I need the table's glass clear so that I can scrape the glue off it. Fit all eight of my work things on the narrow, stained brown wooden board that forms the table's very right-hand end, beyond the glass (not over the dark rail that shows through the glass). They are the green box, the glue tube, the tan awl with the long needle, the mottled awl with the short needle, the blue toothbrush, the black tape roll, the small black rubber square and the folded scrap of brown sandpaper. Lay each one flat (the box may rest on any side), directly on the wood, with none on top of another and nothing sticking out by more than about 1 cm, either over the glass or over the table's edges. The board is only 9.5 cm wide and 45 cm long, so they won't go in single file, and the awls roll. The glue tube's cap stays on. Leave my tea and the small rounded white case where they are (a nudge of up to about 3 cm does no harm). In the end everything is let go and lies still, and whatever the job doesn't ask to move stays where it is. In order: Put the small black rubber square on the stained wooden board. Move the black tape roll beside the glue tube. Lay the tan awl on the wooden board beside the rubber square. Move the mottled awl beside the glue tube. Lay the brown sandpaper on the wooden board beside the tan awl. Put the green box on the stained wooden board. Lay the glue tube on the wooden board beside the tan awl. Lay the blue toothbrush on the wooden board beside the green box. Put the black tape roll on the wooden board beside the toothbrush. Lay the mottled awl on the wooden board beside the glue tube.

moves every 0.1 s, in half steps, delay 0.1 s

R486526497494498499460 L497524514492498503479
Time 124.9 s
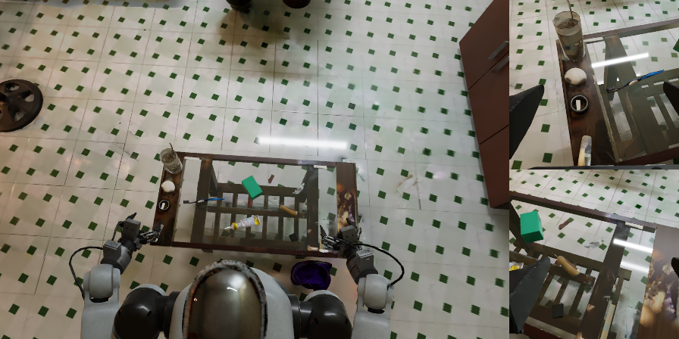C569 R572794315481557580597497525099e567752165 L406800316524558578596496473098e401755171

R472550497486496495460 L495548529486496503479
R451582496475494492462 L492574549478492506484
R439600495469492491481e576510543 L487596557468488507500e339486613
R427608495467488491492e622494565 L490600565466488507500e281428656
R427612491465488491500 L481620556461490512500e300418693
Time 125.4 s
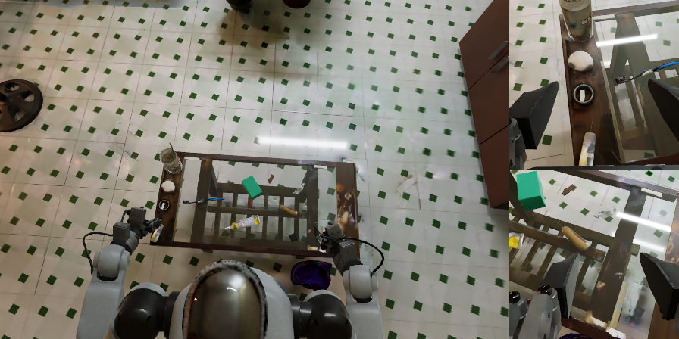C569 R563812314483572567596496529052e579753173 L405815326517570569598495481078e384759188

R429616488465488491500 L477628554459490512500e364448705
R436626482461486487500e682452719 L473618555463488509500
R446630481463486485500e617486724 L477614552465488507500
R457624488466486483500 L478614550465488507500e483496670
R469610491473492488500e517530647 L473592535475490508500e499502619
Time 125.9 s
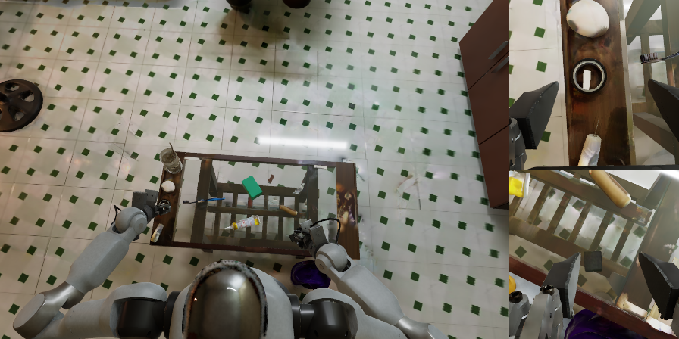C569 R548841312485590542593498537051e616745212 L404843338508590542600495492078e357751232

R486596495481494490500e499530602 L478576520486494505500
R500556498491496493500 L489546507494496503500
R500518498 L496518498e501502512
L496500502e497492508
L496498500
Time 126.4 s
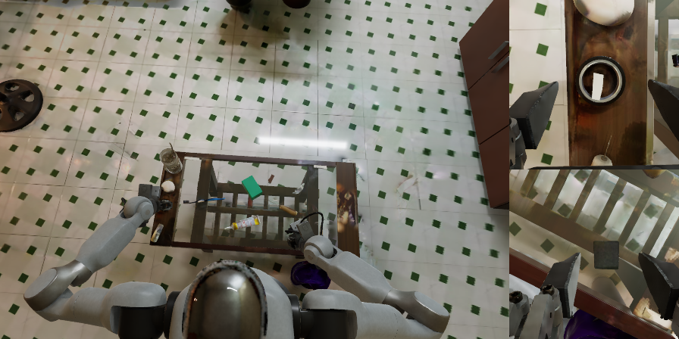C569 R545856311489594531591497541051e618750230 L402855342504594534600497497078e358753246

hold
hold
R500522498 L500520500
R502542496500498500500 L502542500
R502550496e498506520 L504550498
R502544498e500502526 L500544498e500496524
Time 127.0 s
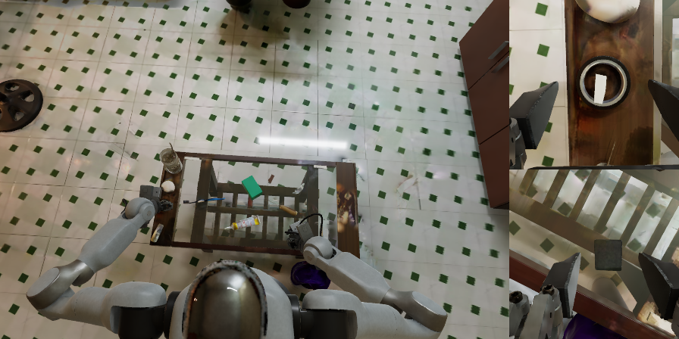C569 R544860311488594531591498541051e617752231 L401860342503594534600498497078e359754247

R502532500 L498530500e495484529
R504522498 L496520498
R498510502500498500463 L498508502500500500463
R500504502502498500463e503494510 L500504500500500500463
R498500502502500500473e503494510 L504500502500500498472
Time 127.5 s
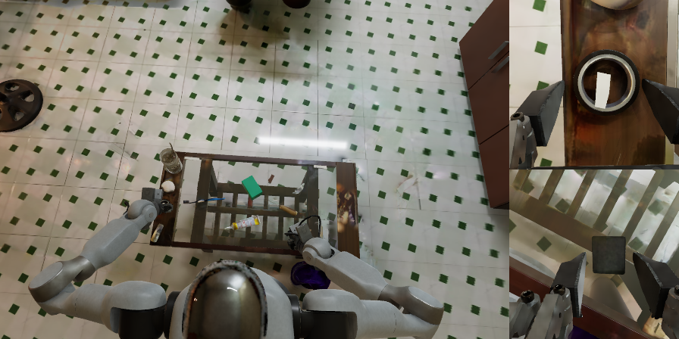C569 R545866311488594531591498542034e617752234 L401866342503594534600498497061e359754251

R502500498500500500488 L504500500500500498488
R498500500500500500488 L502500500500500500488
R500500500500500500488 L502500500500500500488
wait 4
R498486500 L502488500
R498472500 L502474500
R500456502 L498456502e481460510
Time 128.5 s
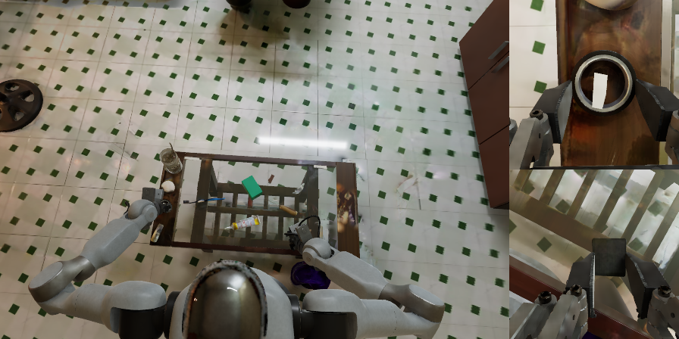C569 R545865311488594531591498542027e618751235 L402865341504594534600497497053e358753251

R502450502e519462514 L494448505e479452512
R500466502e515470515 L496466504
R498488500 L500488500
R498500496 L500500498
hold
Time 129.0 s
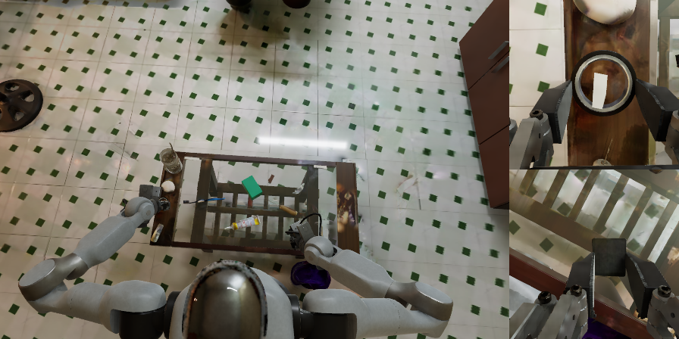C569 R545858311488594531591498542027e620746237 L402857342504594534600497497053e356747252

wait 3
R521492512500502500490 L522490500
R543482526500506500490 L546482500500498500490
R581482551502514498490 L594482500500494498490
R602490567502520500490 L618488499500492498490e536552539
R619498574500522498490e515460513 L639492500502492496490e546562548
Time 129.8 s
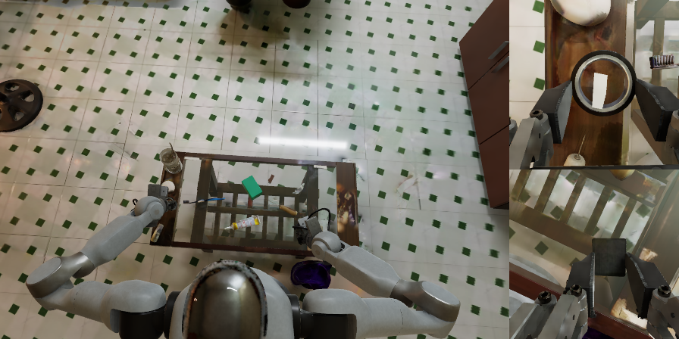C569 R554855317489594531593499536027e622741237 L413855341501594533600498501053e359753255

R623498575500522498490e511468515 L631494500502490500490
R621500573502522498490 L632498496500490498490
R623502571502524496490 L632498496500490498490
R621500571500524498490 L626500497500488498490
R621500573500524498490 L628504496500488498490e589558550
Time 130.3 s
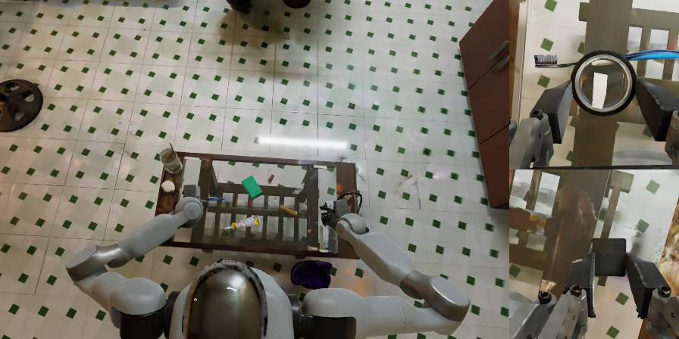C569 R583855334496594533598498518027e624736240 L446854341498594534599498511053e376770266

R619508572502522498490 L620510497500488500490e593552548
R613514568500522500490 L618514499500490500490
R602526557500520498490 L598528497500492500490
R589530552502518496490e487522537 L578536499500492500490
R555540529500512498490e489516535 L540542498498492502490
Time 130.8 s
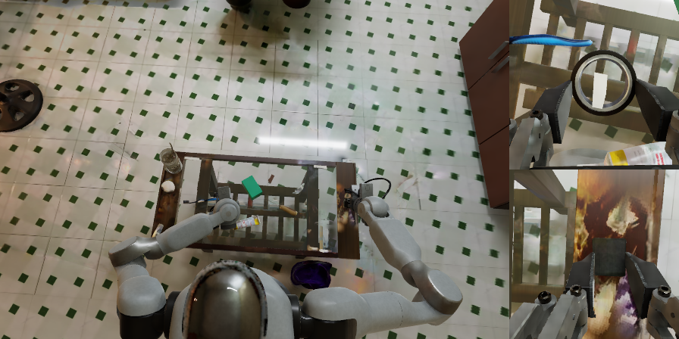C569 R608858350502594533600498500027e622740245 L475858340496594534598497520053e398783275

R531542513498508500490 L520544498
R510536501 L502536500
R506524499 L500526496
R506512501502500498517 L502514496500500500517
R504506500500500498517e501494506 L502506496500500500517
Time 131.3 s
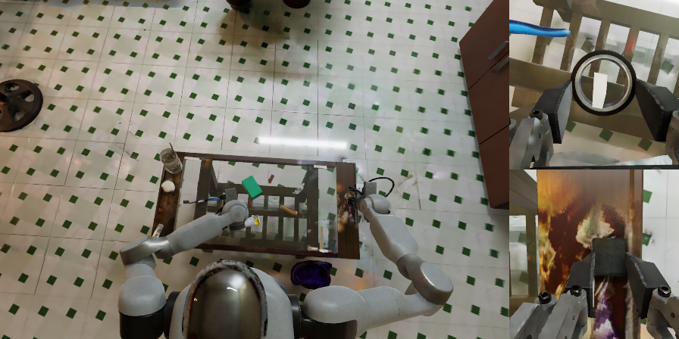C569 R614866353503594533600499494028e620744250 L479865341494594534597498522054e405786276

R502502498500500498514e503492506 L504504496500500498514
L504502498
R504500500 L502502498
hold
hold
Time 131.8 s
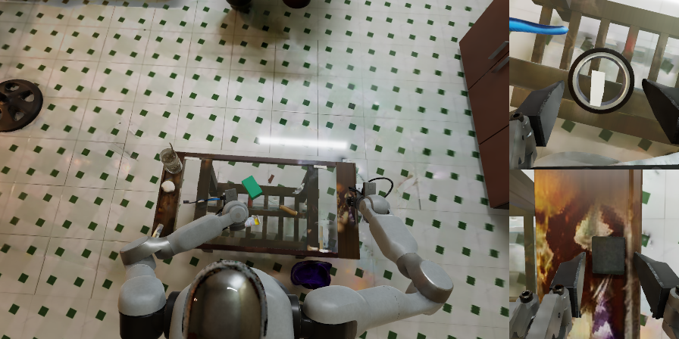C569 R614866353504594533600498494043e620743251 L480865340495594534597497522069e404786275

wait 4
R498480498500496500500 L498482500
R496460498500492500500 L498466498
R468442497500476500500 L473446490500510500500
R435436496500460500500 L446436483500516500500
R401450489500452500505 L411444476502518502481
R386468484500448500505 L405458466502522500481
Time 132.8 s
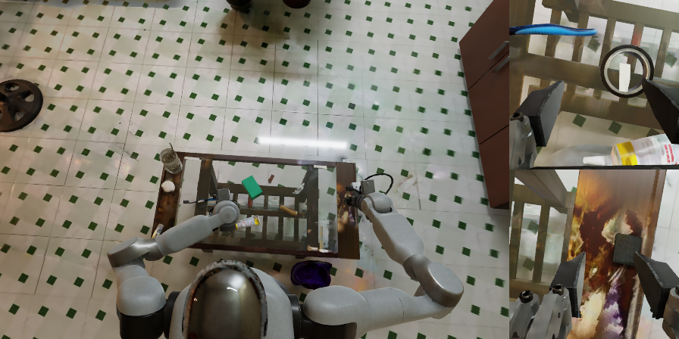C569 R606856352498594533599497514043e623737249 L471856337497594533599498516066e394781273

R376484481500446502500e501484516 L394480457500522498486
R380490483500448502500e498490524 L394486457500522498500
R382494481500448500500 L390492458500522500500e393400451
R378498481500448500500 L392494458500520500500e403392450
R374498481500448502500 L390498456500520502500
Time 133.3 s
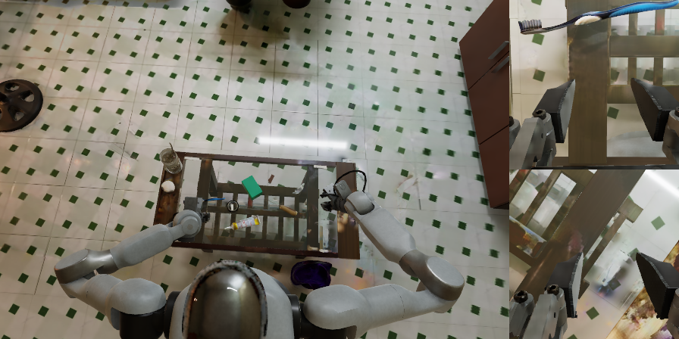C569 R576852347483594528582497557047e623734254 L442852328504594534600497497050e366760260

R378500481500448500500 L390500456500522502500
R380500483500448500500 L389504452498522500500
R378502483500448502500 L385504452498520500500
R402508487500462502500 L383506454498520502500
R423514489500476500500 L381508454498520502500
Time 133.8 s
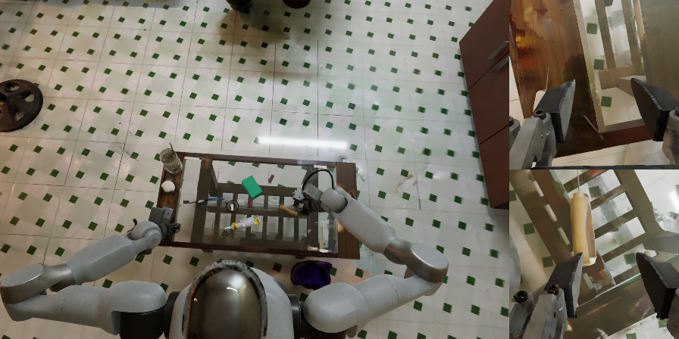C569 R545853342472594518549498587047e618739264 L414851317511594533597496477050e350733247

R461510493502488500500 L404514464498512502500
R488504499 L425520471498506502500
R504502502e501488510 L467516485
Re501488510 L481508492
hold
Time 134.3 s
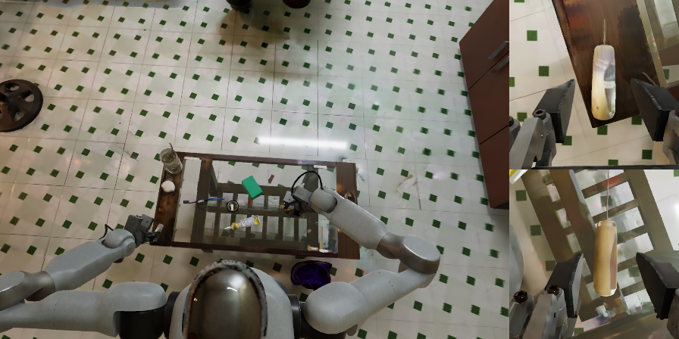C569 R537855341470594516542498591047e616741268 L396854311513594532595497469050e347718242

hold
hold
hold
R502522498500502498500 L502522498
R502542496 L504544496500504500500
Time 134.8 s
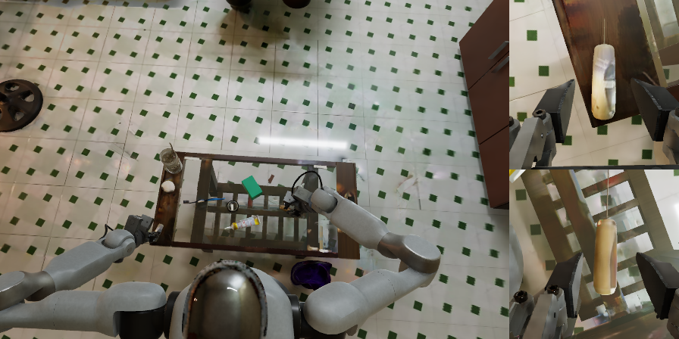C569 R538855342471594517542497591047e615741269 L396854311513594532595497469050e348719242

R497550492498502500500 L499550494
R499548494 L496544496
R500534498 L496532500
R500524498 L496522498
R498510500500500500464 L496510500500502500463
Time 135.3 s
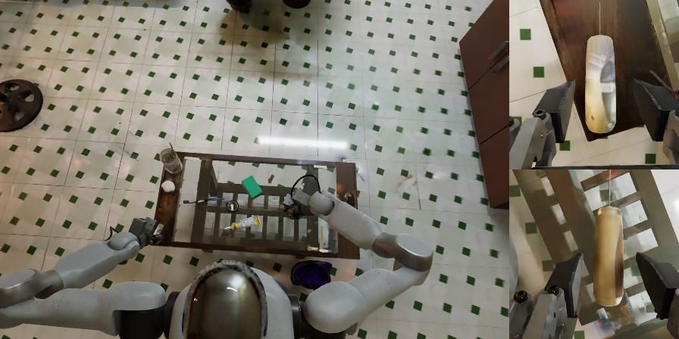C569 R538865341471594516544498590047e613744270 L397864310514594531594497467050e349726244

R498504500500500500464e499494510 L498504500500502500463
R496502500500500500473e499492510 L500502500500500500473
R496502500500500500487 L500502500500500500488
R496500500500500502487 L500502500500500500488
R496500498500500502487 L500502500500500500488
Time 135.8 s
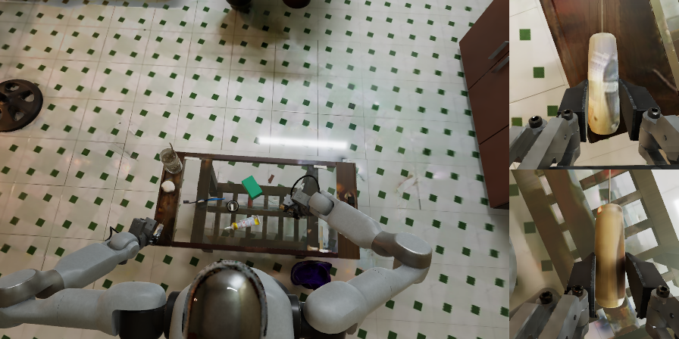C569 R538866341472594517544497590026e613744271 L396865310514594531594497467026e349727244

hold
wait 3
R500488498 L500488498
R500474498 L500474498
R500456502 L498456500
R499446506 L499448506
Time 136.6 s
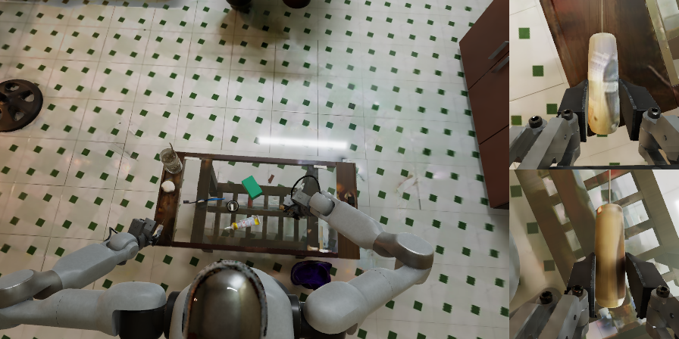C569 R538863340471594516544498590026e614743271 L397862309514594531594497467026e348725244

R497464506 L501464508
R496484504 L503486506
R500496502 L500496504
L500496504
L500496504
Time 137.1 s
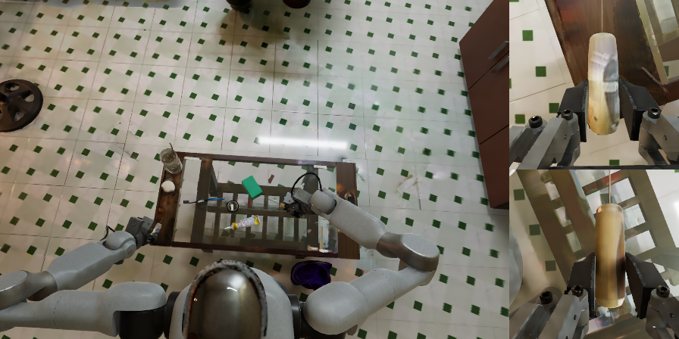C569 R538858340471594517544498590026e615740269 L397857310514594531594497466026e348720243

L500496504
L498498504
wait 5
R522492496500508500490 L524492502
R546482494500516500490 L548482502
R575486489500532498490 L599482503
R587492486500544500490 L627490503500500498490
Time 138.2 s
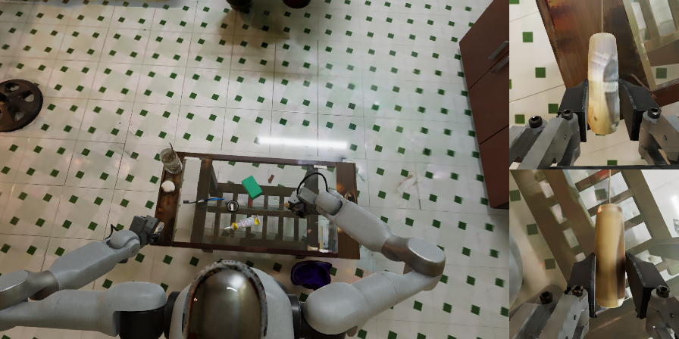C569 R545855341473594519552498585026e618737265 L402855310512594531594498467026e348723244

R595498479498550500490 L645494503
R597500481500550500490 L639494506
R593500484500550500490 L635494504500500498490
R595502481500550500490 L637496504
R595504483500550500490 L635496504502498498490
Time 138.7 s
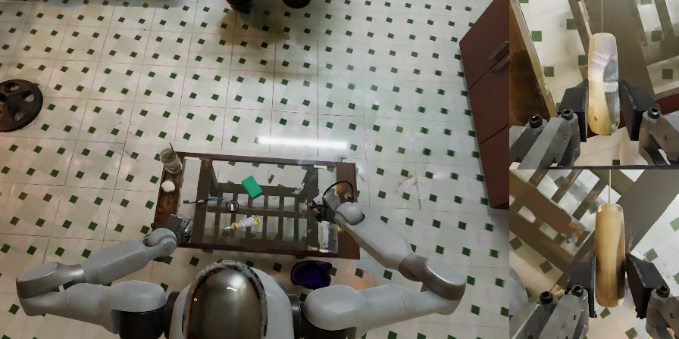C569 R570854337483594529584498554026e624731251 L434854311512594531595498468026e356746251

R597506481500550498490 L633498504
R595512483500548498490 L633500500
R595518483500548500490 L631502502
R583526486500544500490 L629502502
R573530487500538498490 L627502503e604564565
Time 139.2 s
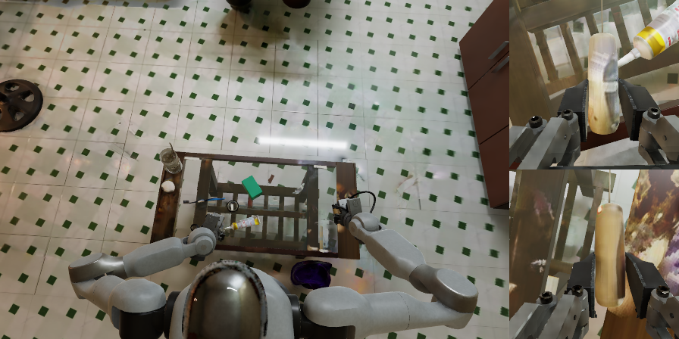C569 R594857333497594534599499513026e626726244 L468853313513594532595497469026e376772262

R543536492498526498490 L627504503498498500490e607550571
R522542494498516498490 L623506507
R506536497500508500490 L623512503
R504528496 L619520503
R502516496500502500514 L601530503e599512547
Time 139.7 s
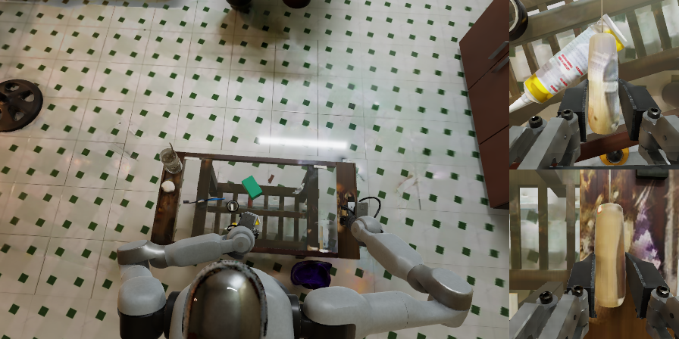C569 R603864332504594533600498495026e626729245 L501854314514594531595496470026e403785275

R498508498500500500510 L581538503500498502490e581500547
R498504498500500500508 L545544506
R498504496 L526546500
R498504496 L502538500
R498504496 L502526496e504490520
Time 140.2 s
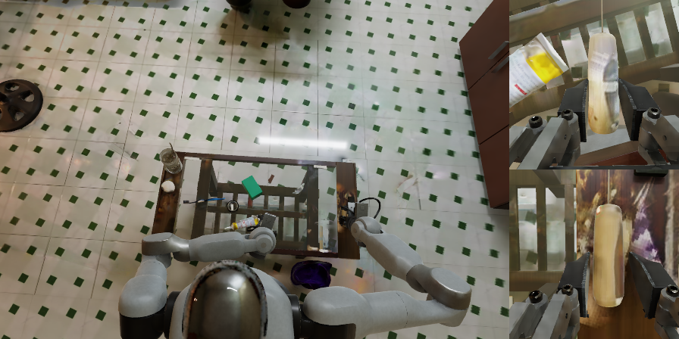C569 R604865332504594534600498495035e625730245 L515862315513594532595497470026e419787281

L502514496500500500514e502490520
L500504500500500500511
L500504496500500500508
L502502496
L502502496
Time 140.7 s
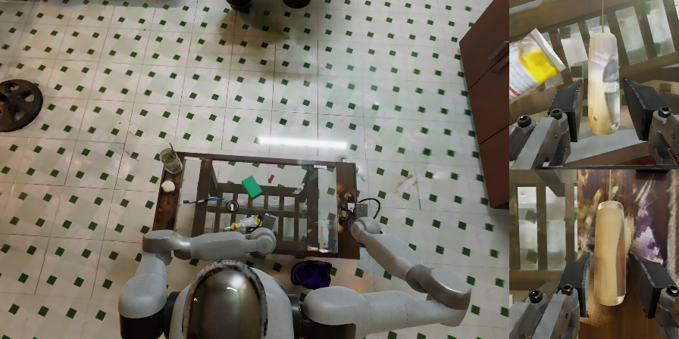C569 R603866332504594533600498495035e625730245 L516865315512594532596497471036e419786283

L502502496
L502502496
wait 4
R500482500 L500482500
R500466500 L500464500
R479442514500504500500 L484432503
R459428530500508500500 L469410509e464472529
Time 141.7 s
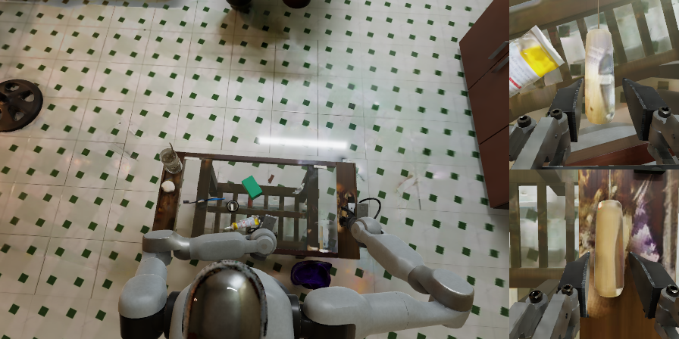C569 R603862331505594532600497494035e626729245 L515861313512594531596497471036e417785284

R418436552502510502500 L439408514504500498540e433460532
R401454561502512502500 L419414513506500497540
R383474565502510504500 L394436510504500500540
R386482567502510504500 L396444509506502497533
R389490566500512502500 L386460510504502498522e379426489
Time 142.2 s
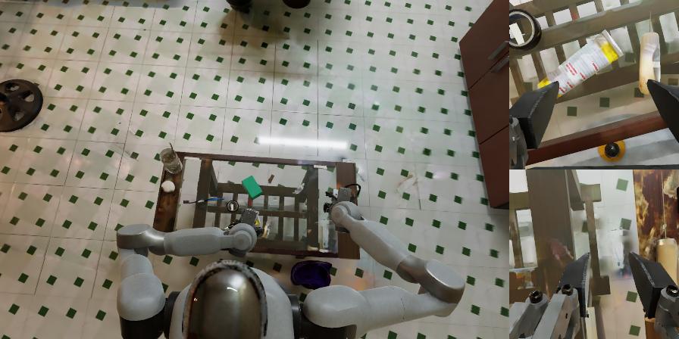C569 R584851343509594532599496484035e622736252 L495843315512594533596498471082e398775286

R392492568502512502500e445586561 L386466508504502498511e380416483
R396494568502514502500e435584562 L383470513
R395498564500514502500 L384472506504500498500
R395498566500514502500 L382472509
R398496567502514502500 L382472511
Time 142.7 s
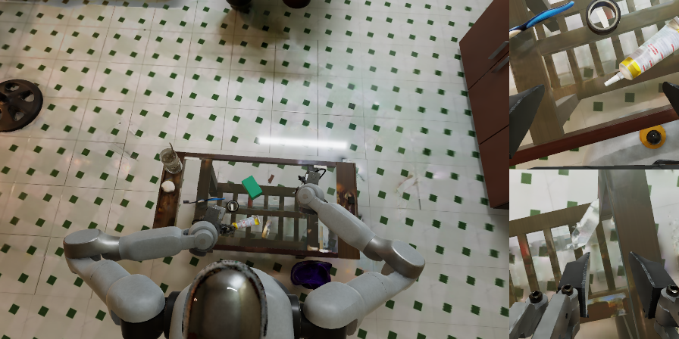C569 R557851358512594531596497473035e607755269 L465837317514593535596497471098e369755276

R399500565500514502500 L383474513504500500500
R397500563500514502500 L381474513
R401502565500514500500e393542562 L378476509504500500500
R401506563500514500500e387536558 L379474513
R436522546500510500500 L378476511
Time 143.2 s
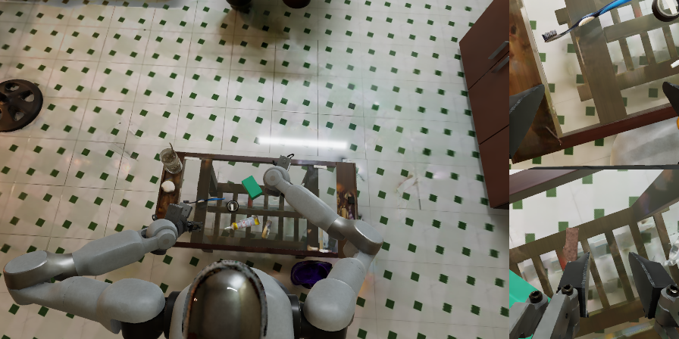C569 R530851373514594530592498462035e584766285 L435831319515592537595496470098e351730256

R472536529 L379476515504500502500
R503530514 L393482514
R503512506 L417486512
R502500504 L459490510
R502498504 L481494508
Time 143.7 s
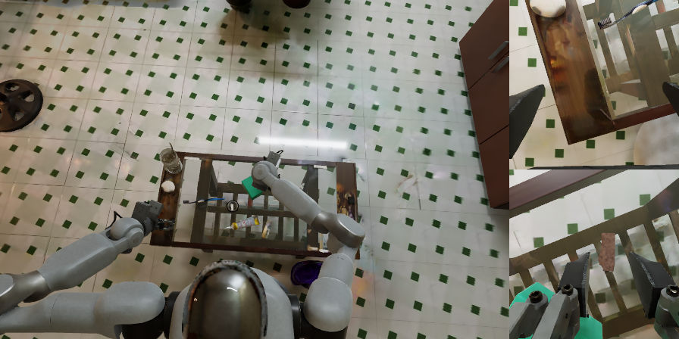C569 R523856377516595529591498459035e573769290 L411827320515591538595497470098e347712240

R502498504 L500496504
L500496504
L500496504
L500496504
L500498504
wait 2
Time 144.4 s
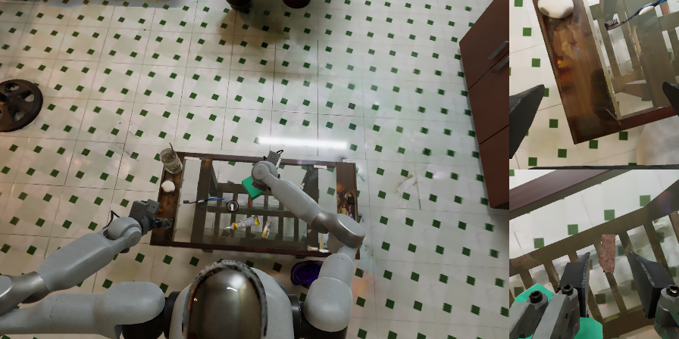C569 R524856378516594529591498459035e573769290 L410827321515591539595497470098e347711239

hold
R500520500
R500542500500504500500
R501550494
R501548492
R502532496500502500500
R502524496
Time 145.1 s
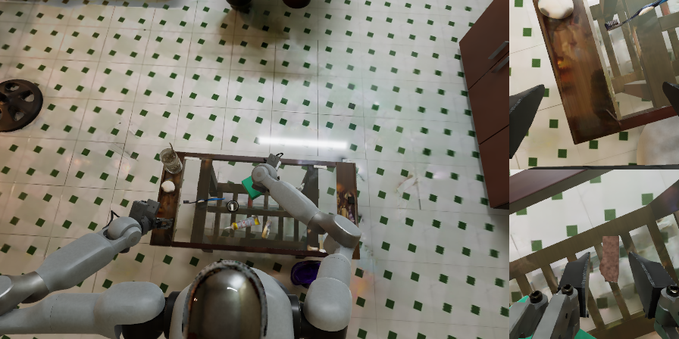C569 R524864378516594529590498457035e571771290 L410827321515591539595497470098e347711239

R498512496498502500471
R500506496498502500471
R498502496500500500480
R498502496500500500493
R498502496500500500493
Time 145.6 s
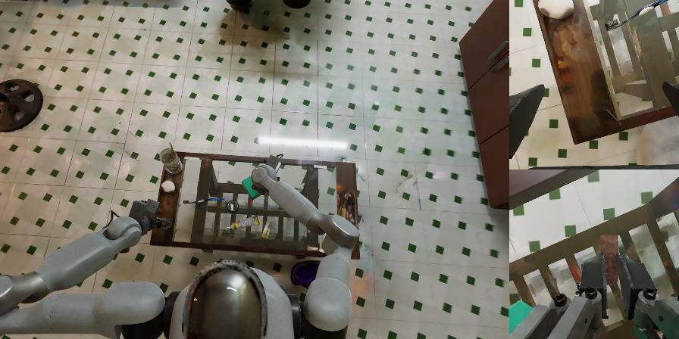C569 R524866378516594529590498456013e570772289 L409827321515591539595497470098e347711239

R498502496500500500493
R498488498
R498474498
R500458500
R498448502
R496466502
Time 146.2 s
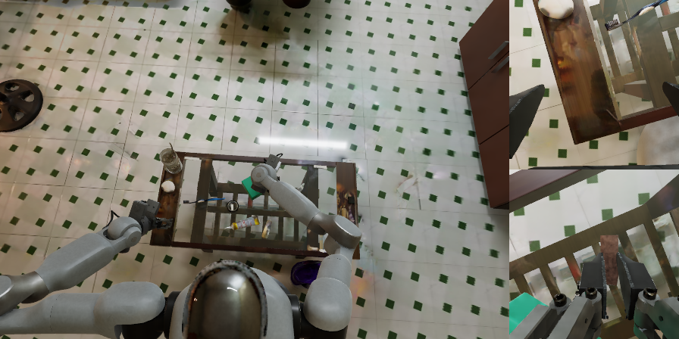C569 R524861377517594529590497456013e571771289 L409827321515591539595497470098e347711239

R494486503
hold
hold
hold
hold
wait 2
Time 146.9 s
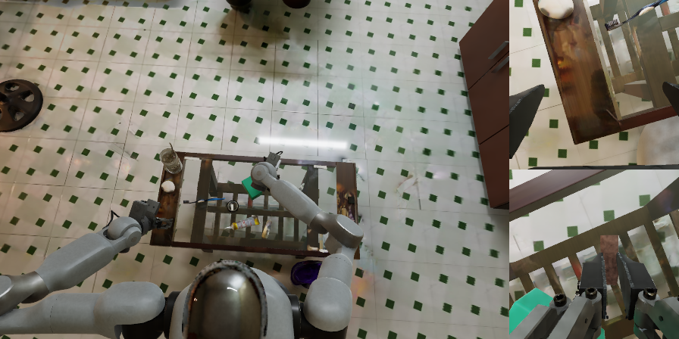C569 R524858378516594529590498456013e573770289 L409827321515591539595497470098e347711239

hold
R514482495
R525462488498498500490
R564466474500492500490
R593478462502486502490
R618494447500486500490
R612496446500486500490
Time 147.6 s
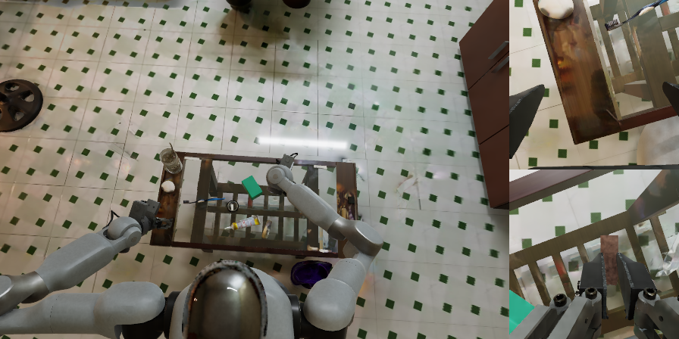C569 R540852372515594530592497462013e588765282 L409827321515591539595497470098e347711239

R606496448500486502490
R612498448500486500490
R616500449500486500490
R614500450502486500490e569444423
R618500449502486498490
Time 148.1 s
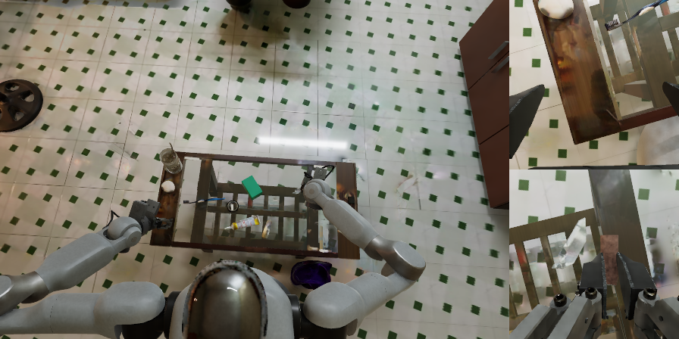C569 R568852360510594531596498474013e611753264 L409827321515591539595497470098e347711239

R618500447500486498490
R618500447500486498490
R620504447500486498490
R618516445498486498490
R620524447498488498490
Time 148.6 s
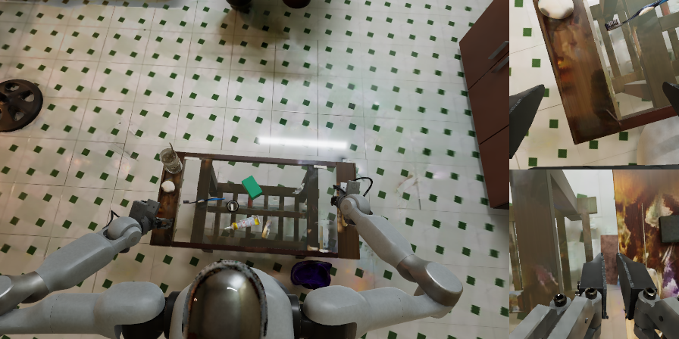C569 R596852348505594533599499487013e623736249 L409827321515591539595497470098e347711239

R600540455498490498490
R583552462500492496490
R544554478500494498490
R523552486
R502538498
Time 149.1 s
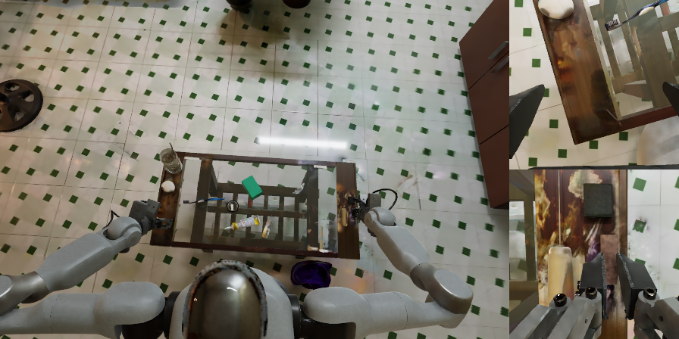C569 R615862340504594533600498494013e625731244 L409827321515591539595497470098e347711239

R500526496
R502512500500498498518
R500506500500498498518
R498504500500498500515
R498504498500498500505
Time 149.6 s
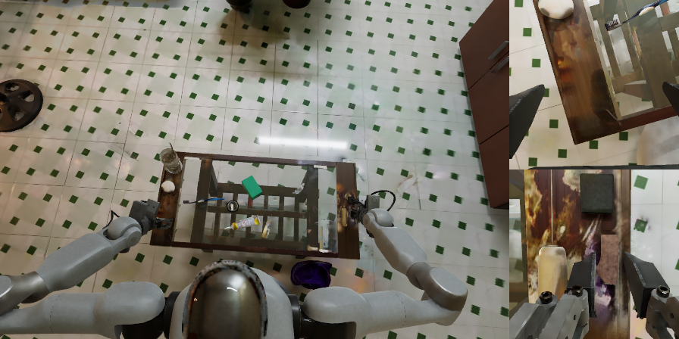C569 R616866339504594533600498494027e624734245 L409827321515591539595497470098e347711239

hold
hold
hold
hold
hold
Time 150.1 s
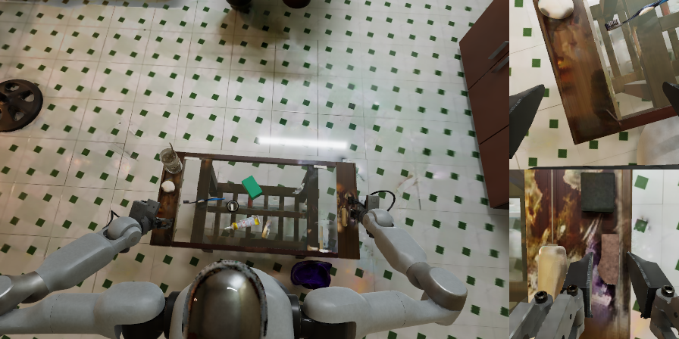C569 R615866339504594533600498495030e624734245 L409827321515591539595497470098e347711239

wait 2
R500480500
R498462502
R475434508500492500500
R445414519500486502500
R406426531502482502540
R383446535502482502540
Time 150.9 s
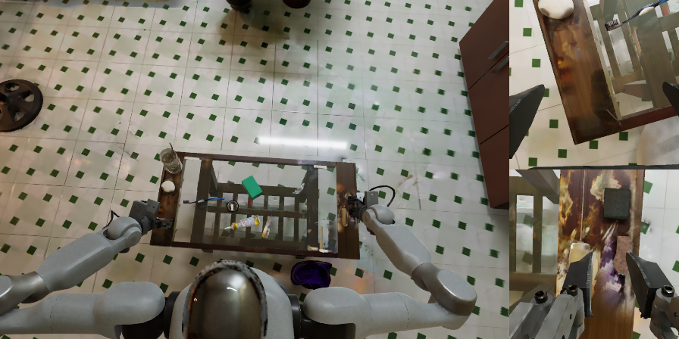C569 R609854341503595532600497502035e626729244 L409827321515591539595497470098e347711239

R360472533500480504539
R361482535502480504520
R365490534502482502509
R369494534500482500500
R367494534500480502500
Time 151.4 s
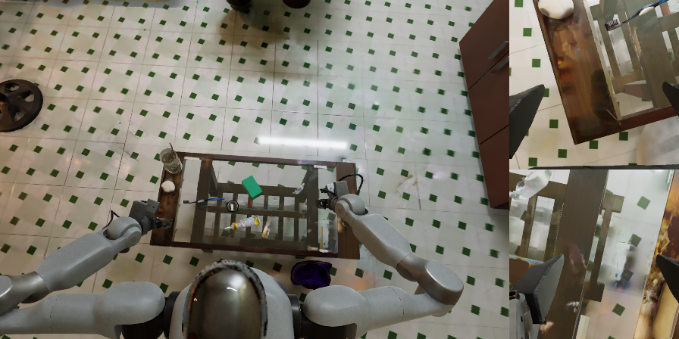C569 R577849349497594533598497518079e622737252 L409827321515591539595497470098e347711239

R369494534500480502500
R372496532500480500500
R372498532500480500500
R374500529500482500500
R376500531500482500500
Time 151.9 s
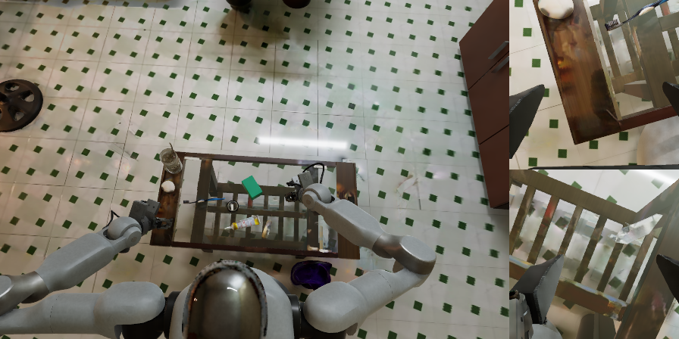C569 R544848357491594532594498534079e612745271 L409827321515591539595497470098e347711239

R374500529498482500500e438498596
R378500531498482500500e430492597
R381500535500482498500
R380504533500482498500
R404512527500488500500
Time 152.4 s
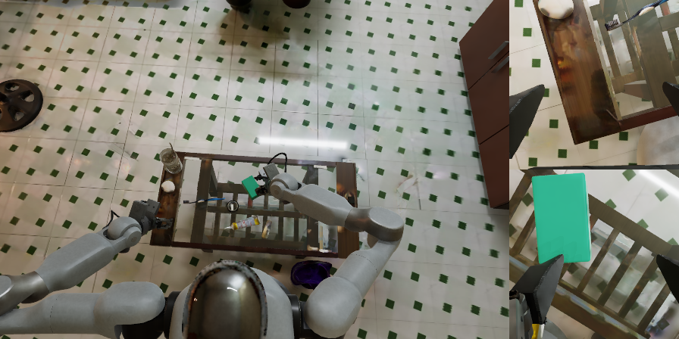C569 R511848365485594530587498550079e596746293 L409827321515591539595497470098e347711239

R432518520500492500500
R473514512e468488529
R492504505e488482519
R506500503
R504500500
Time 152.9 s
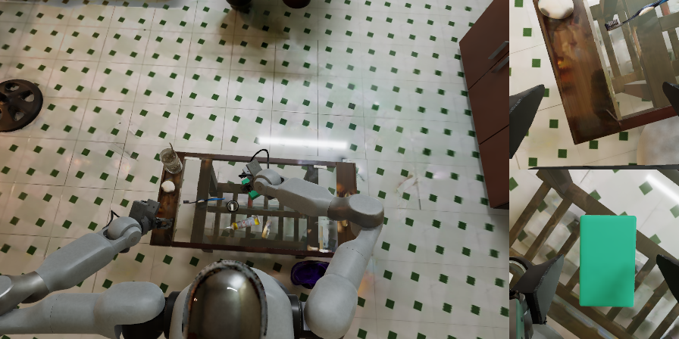C569 R498851368484594529584497555079e585746302 L409827321515591539595497470098e347711239

hold
hold
hold
hold
hold
